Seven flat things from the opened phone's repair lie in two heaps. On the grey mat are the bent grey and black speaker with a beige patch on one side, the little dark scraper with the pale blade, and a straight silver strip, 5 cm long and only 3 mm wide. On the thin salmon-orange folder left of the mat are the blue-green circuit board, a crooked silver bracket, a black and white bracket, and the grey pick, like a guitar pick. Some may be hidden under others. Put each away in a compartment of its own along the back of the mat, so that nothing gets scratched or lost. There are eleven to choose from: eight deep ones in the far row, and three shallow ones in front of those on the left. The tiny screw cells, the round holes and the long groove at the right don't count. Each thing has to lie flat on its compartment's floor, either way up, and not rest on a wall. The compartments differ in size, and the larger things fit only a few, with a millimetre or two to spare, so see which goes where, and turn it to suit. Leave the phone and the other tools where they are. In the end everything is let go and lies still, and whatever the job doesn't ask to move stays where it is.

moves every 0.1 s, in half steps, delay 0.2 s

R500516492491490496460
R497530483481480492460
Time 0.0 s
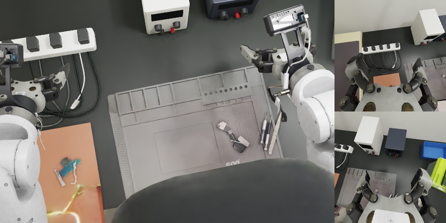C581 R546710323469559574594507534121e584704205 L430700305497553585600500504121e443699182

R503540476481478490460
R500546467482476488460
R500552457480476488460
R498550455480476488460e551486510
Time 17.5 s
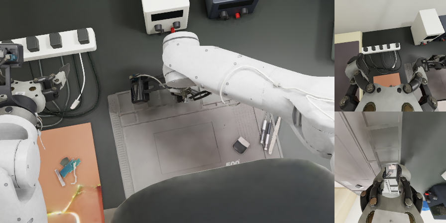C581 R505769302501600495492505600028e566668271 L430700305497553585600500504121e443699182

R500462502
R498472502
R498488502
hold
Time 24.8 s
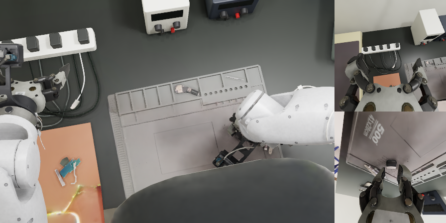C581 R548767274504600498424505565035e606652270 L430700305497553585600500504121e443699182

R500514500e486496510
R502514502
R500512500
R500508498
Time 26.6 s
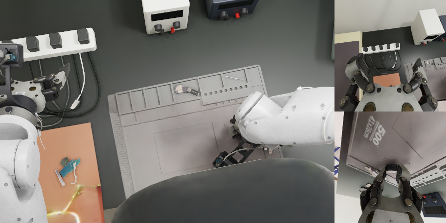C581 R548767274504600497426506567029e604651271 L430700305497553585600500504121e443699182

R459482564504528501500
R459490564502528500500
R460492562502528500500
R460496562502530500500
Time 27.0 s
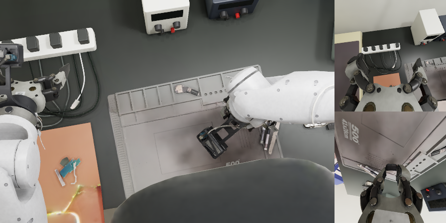C581 R541763284504600496442506581029e600650273 L430700305497553585600500504121e443699182

R460500560502530502500
R463504556502526500500
R469506545500522500500
R473506536500518500500
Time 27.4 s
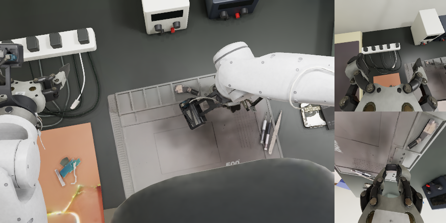C581 R533763296503600496461505592029e592652275 L430700305497553585600500504121e443699182

R486502522500510500500
R487506514502506500500
R487512514500508500500
R488512512500510502500
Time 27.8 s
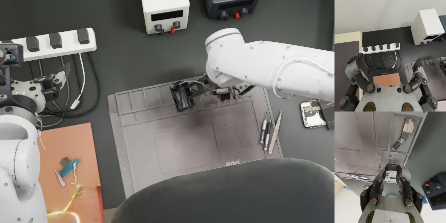C581 R529764302502600496471505596028e585655276 L430700305497553585600500504121e443699182

R490510512500508502500
R492508511500506500500
R490508508500506500500
R490508508500506500500
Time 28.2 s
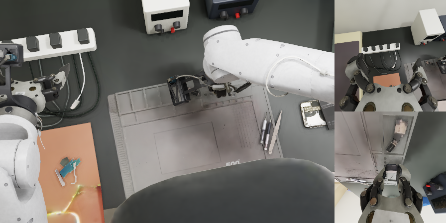C581 R527766305502600495477505597028e582657276 L430700305497553585600500504121e443699182

R492508511500506500500
R493502507
R496500501
hold
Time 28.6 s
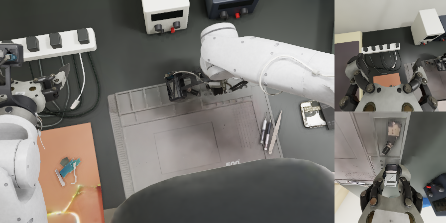C581 R526768307502600495480505598028e580658276 L430700305497553585600500504121e443699182

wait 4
R498502502
R496506501
R498504500
hold
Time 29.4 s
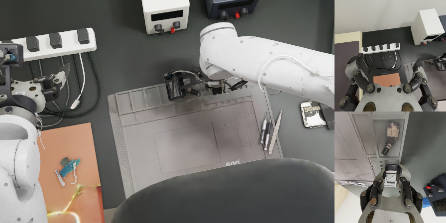C581 R525768307502600495481505598028e579658276 L430700305497553585600500504121e443699182

hold
hold
R500500500500498500514
R500500500500498500505
hold
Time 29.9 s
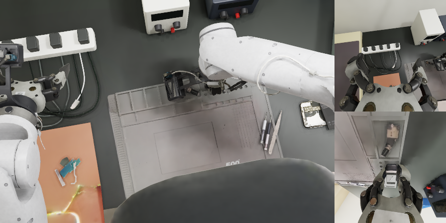C581 R525769307502600495481505598030e579659276 L430700305497553585600500504121e443699182

R500498500
R500484500
R500470500
R500478502
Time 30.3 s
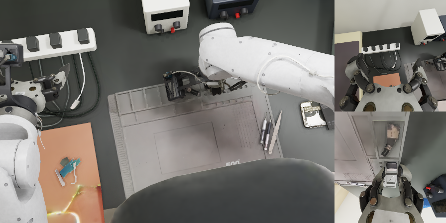C581 R525768307502600495480505598034e579659276 L430700305497553585600500504121e443699182

R499490504
hold
hold
R515490495500502500511 L501516492490500500460
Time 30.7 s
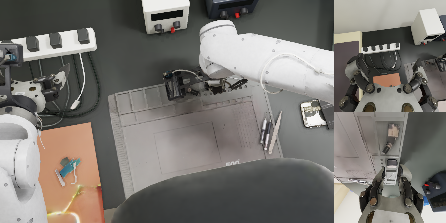C581 R525765307502600495480505598034e581657276 L430700305497553585600500504121e443699182

R528482491500502500511 L503532484482500501460
R547472489500500500507 L505542474480500500460
R558466485 L505550464480500500460
R564466484 L506554458478500500460
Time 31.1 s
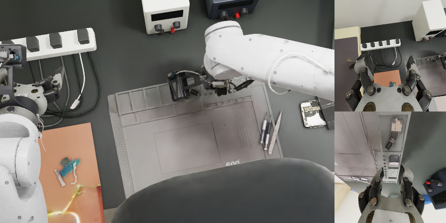C581 R528762305502600495480505598043e585655276 L430704303497560580600500504083e443699182

R564466484 L507556454478500500460
R564466484 L507552452478500500463
R566466486e571482471 L508552449478500500477e484494477
R566466484e570486466 L508550449478500500491e480492476
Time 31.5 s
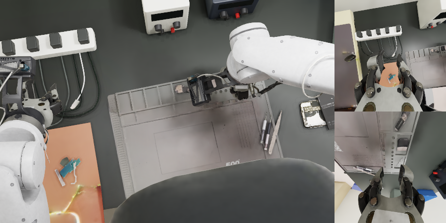C581 R540756301501600495480505598044e598649274 L431715295497572570600500504026e443699179

R562468483 L508550447478500500500
R563468481 L510548449478500498500
R562466483 L508548447478500500500
R565470482 L508548447478500500500e479492480
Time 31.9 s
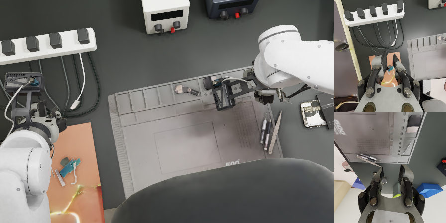C581 R552749298502600495480505598044e611645268 L433725285497582557600501504010e440698175

R567470482 L508548447478500500500e475490481
R567476480 L506548446478500500500
R567482480 L509548445478500500500
R541492487 L509548445476500499500
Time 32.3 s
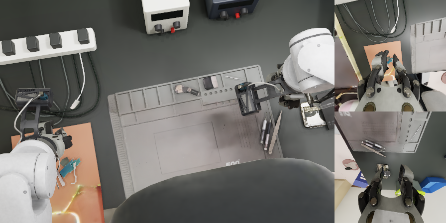C581 R565743294502600495480505598044e622641260 L434735274497590544600501504010e437696171

R515498497 L508548447476500499500e436480492
L506548448477502502500
L504550448477502502500
L502530470487502502500
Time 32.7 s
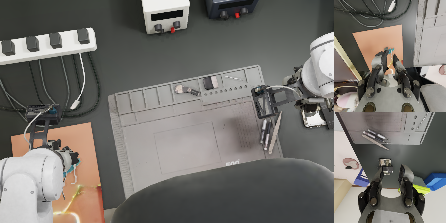C581 R572741292502600495481505598044e627640254 L436745263498596528600500505010e431694169

L501526476490502500500
L503530472486500499500e468488510
L504532470486500499500e461484513
L499516485493502503500
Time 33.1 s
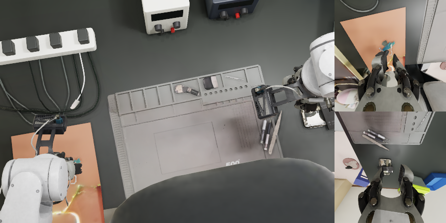C581 R572741292502600495481505598044e627640254 L437752257498598518600501505010e424691169

L500516490494500501500
L500518490492500500500e475490516
L502520488492500500500e466486520
L497514493
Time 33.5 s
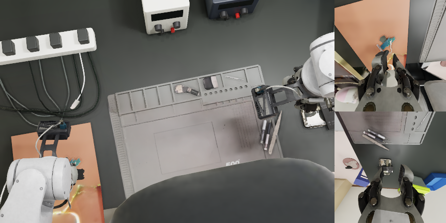C581 R572741292502600495480505598044e627640254 L438756253498599512600501505010e419689171

L499514494496502499500
L500514492494500499500e477488516
L499514494e470486521
L495512495495502503500
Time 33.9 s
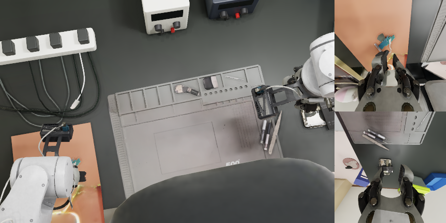C581 R572741292502600495480505598044e627640254 L438760251499600508600501505010e415688174

L499506496
hold
hold
hold
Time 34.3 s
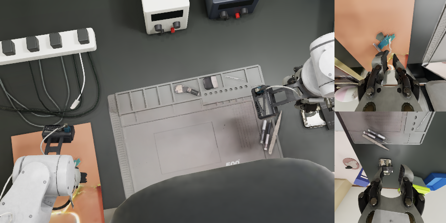C581 R572741292502600495480505598044e627640254 L438761250498600505600502504010e412686176

hold
L500514500
L500524498
L500524498
L502520498e481488515
L502512498e472484517
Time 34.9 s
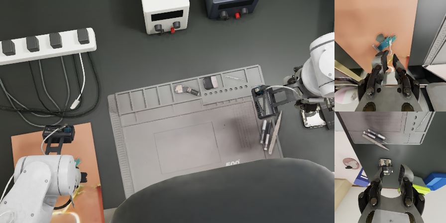C581 R572741292502600495480505598044e627640254 L437764250498600505600502505010e412686177

L494510499
L498512500
L500516498
L502516500e487492514
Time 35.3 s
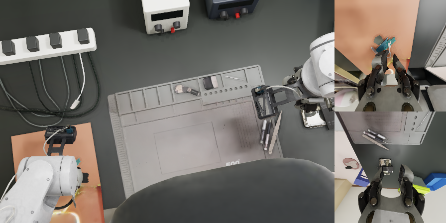C581 R572741292502600495480505598044e627640254 L438767250498600505600502504010e409685179

L502510500e481488517
L494502501
L496502499
hold
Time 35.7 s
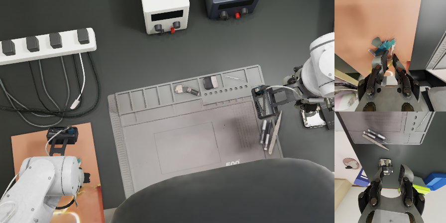C581 R572741292502600495480505598044e627640254 L438769250498600505600501504010e408684180

hold
L498502500500498500490
L498502500500498500490
hold
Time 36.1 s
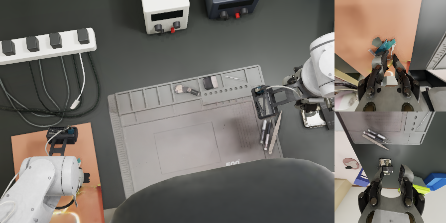C581 R572741292502600495480505598044e627640254 L438769250498600505600501504007e407684181

Le493494507
Le493494507
hold
hold
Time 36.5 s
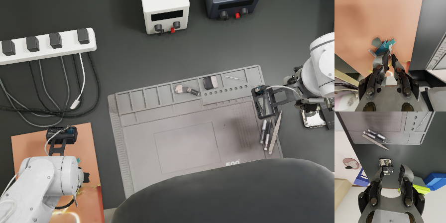C581 R572741292502600495480505598044e627640254 L438769250499600505600501505004e407683181

hold
L500484500
L500468500
L525466517500512498497
L547472533500522498497e494500552
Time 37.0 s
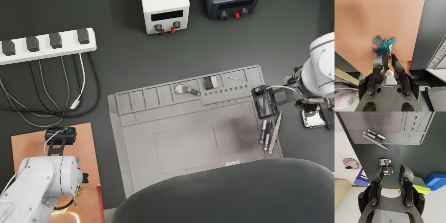C581 R572741292502600495480505598044e627640254 L437768249498600504600502505004e406683182

L563478545502526498497e502504565
L561482544502526498497
L563488543502526498497
L564490541502526498497
